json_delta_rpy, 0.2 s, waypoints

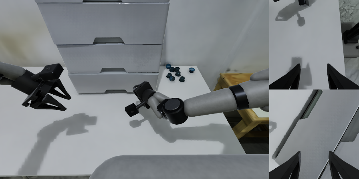R 489 42 149, 77 42 -48, 23 51 83, 43. L 334 285 258, 0 -61 -79, -100 0 0, 42. Base. Camera 64 61 596, 70 0 -72, 0 -100 0

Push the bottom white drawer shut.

{"done": true}
